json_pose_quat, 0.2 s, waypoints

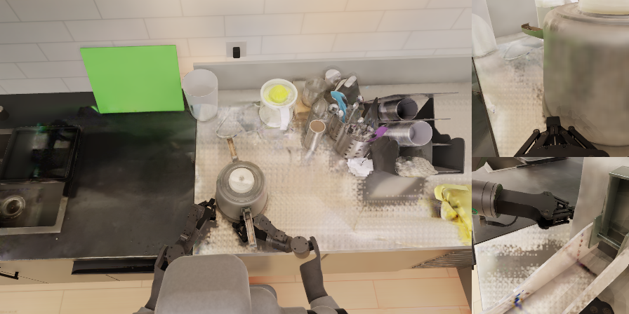R 353 -36 39, 42 87 -25, 90 -44 -1, 0. L 448 42 51, 85 -47 -22, -49 -87 -1, 0. Camera 4 -46 1222, 47 0 -88, -3 -100 -1
{"right": {"position": [0.353, -0.036, 0.039], "rotation": [0.328, -0.674, -0.415, -0.516], "gripper": 0.000}, "left": {"position": [0.448, 0.042, 0.051], "rotation": [0.153, 0.756, -0.199, 0.605], "gripper": 0.000}}

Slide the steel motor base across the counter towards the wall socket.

{"right": {"position": [0.358, -0.035, 0.042], "rotation": [0.322, -0.676, -0.410, -0.521]}, "left": {"position": [0.445, 0.038, 0.052], "rotation": [0.156, 0.756, -0.197, 0.605]}}
